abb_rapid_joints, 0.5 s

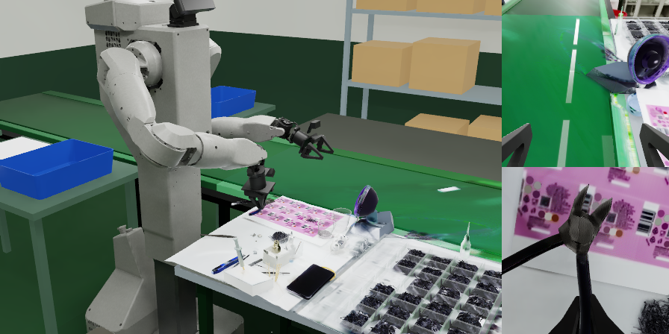R joints -70 -32 108 111 -42 -54 18, 372 64 72, -2 26 -97, 99 16 2, 8. L joints -32 14 26 -123 19 27 15, 428 439 173, 94 0 -35, 0 -100 -2, 89. Camera 1367 -1445 880, -53 77 -34, 82 57 0
T_ROB_R: MoveAbsJ [-70.2,-31.7,108.1,111.2,-42.0,-54.3,18.4], vmax, fine, tool0;
T_ROB_R: g_MoveTo 8.5;
T_ROB_L: MoveAbsJ [-32.2,14.1,26.1,-123.0,18.7,26.6,15.3], vmax, fine, tool0;
T_ROB_L: g_MoveTo 89.4;

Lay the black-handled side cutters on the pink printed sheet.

T_ROB_R: MoveAbsJ [-72.3,-21.3,110.7,106.1,-53.4,-54.5,10.6], vmax, fine, tool0;
T_ROB_R: g_MoveTo 0.0;
